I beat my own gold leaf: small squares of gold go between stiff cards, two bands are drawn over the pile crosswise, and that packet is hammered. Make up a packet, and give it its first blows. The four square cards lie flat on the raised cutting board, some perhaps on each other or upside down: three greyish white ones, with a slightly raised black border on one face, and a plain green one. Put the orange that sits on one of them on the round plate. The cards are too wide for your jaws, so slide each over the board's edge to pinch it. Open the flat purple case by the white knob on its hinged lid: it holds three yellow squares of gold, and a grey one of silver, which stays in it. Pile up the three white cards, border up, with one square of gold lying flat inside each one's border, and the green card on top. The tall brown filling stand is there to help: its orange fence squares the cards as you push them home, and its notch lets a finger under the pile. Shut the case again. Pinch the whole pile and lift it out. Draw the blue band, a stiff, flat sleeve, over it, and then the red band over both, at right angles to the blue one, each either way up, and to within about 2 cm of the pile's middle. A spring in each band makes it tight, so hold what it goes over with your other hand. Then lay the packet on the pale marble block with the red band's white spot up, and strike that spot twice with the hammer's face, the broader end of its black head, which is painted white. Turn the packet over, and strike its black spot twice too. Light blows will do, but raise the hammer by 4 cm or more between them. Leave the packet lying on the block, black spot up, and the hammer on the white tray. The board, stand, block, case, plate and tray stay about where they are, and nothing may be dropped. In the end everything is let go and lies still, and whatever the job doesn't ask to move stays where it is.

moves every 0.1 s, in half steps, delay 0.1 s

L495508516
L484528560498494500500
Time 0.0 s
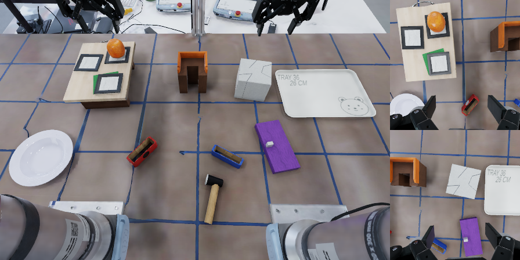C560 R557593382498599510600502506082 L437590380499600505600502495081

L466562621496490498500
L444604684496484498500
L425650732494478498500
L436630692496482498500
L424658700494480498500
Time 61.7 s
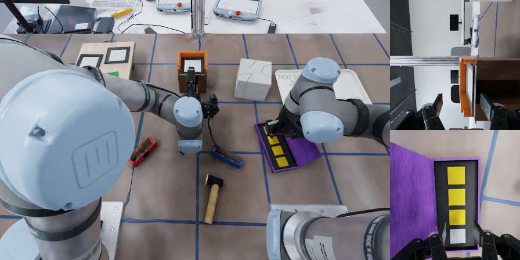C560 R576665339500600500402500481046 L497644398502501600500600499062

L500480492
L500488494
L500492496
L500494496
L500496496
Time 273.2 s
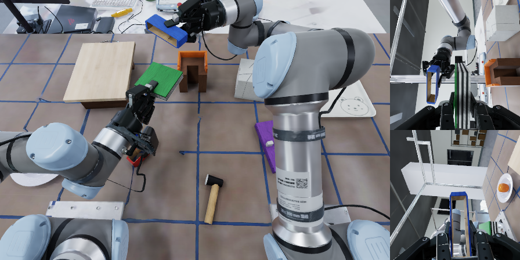C560 R481588381417495445490599506031 L473608350544499590501600500021

R525572471493472480490
R519554479494480486490
R512536486496488490490
R506520492498492494490
R502512496
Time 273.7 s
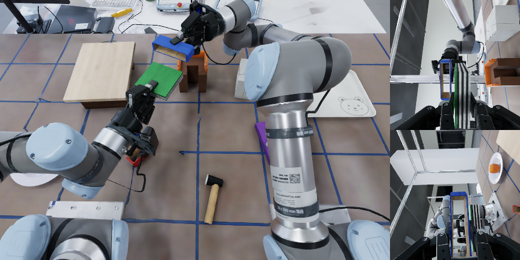C560 R485598377425499434499600501031 L473608350544499590501600500021

R500506498
hold
hold
hold
hold
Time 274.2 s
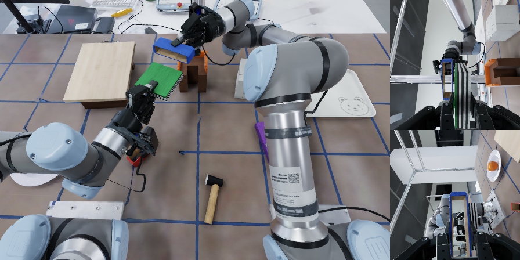C560 R485599377426500433500600500031 L473608350544499590501600500021

hold
L500496500
L500494502
L500486504
L502478508498502498490
L502470510
L502466512
L504462514498504498490
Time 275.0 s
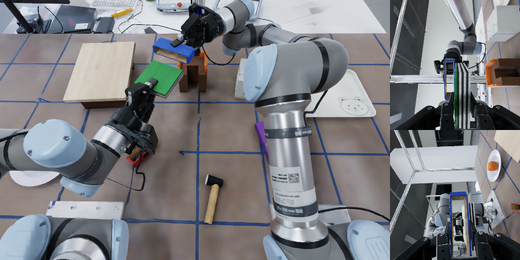C560 R485599377426500433500600500031 L473606351545500589501600500021

L504460514
L503464516498504498490
L505466516
L503476516
L504484514
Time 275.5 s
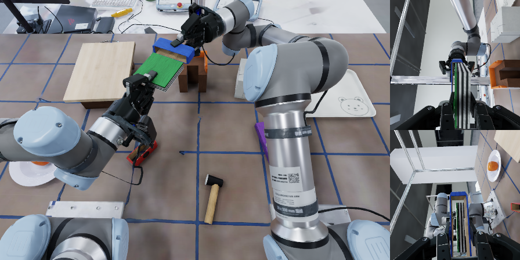C560 R485599377426500433500600500031 L474601353546500589502600499021

L504492512
L504496508
L504498506
L502498504
L502498502
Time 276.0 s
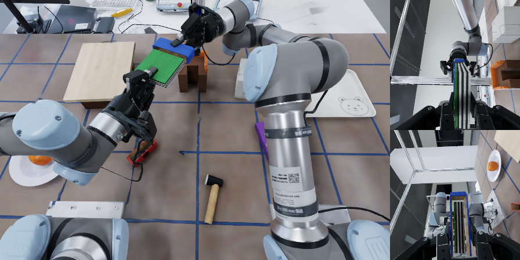C560 R485599377426500433500600500031 L474600354546500589502600498021

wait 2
L502498502
L502498504
L504498508
L504500510
L506500512
L508500514
L508500514
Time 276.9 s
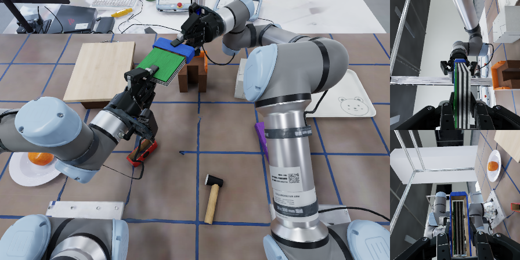C560 R485599377426500433500600500031 L475600356547500589502600499021

L507500516
L507500516
L507500516
L509500520
L511500522
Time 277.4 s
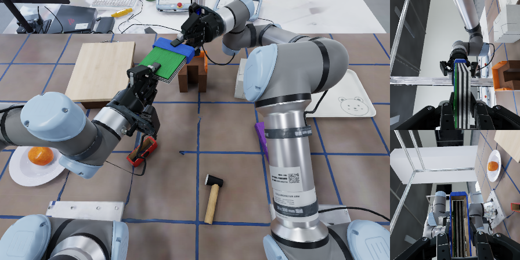C560 R485599377426500433500600500031 L476600358547500589502600498021

L513500526
L513500528
L511500522
L511500522
L511500522
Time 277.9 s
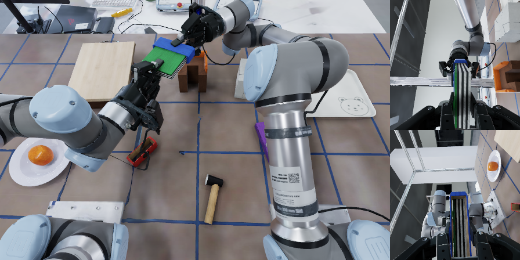C560 R485599377426500433500600500031 L478600362547500589502600498021

L509500520
L509500520
L509500520
L509500518
L507500516
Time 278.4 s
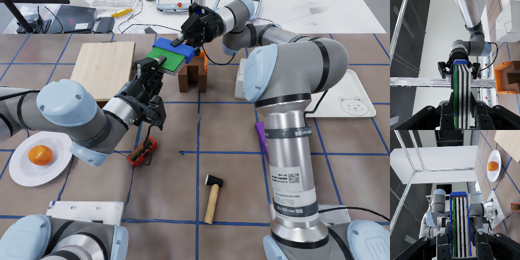C560 R485599377426500433500600500031 L479600365547500589502600498021

L506500514
L506500514
L506500514
L506500512
L506500512
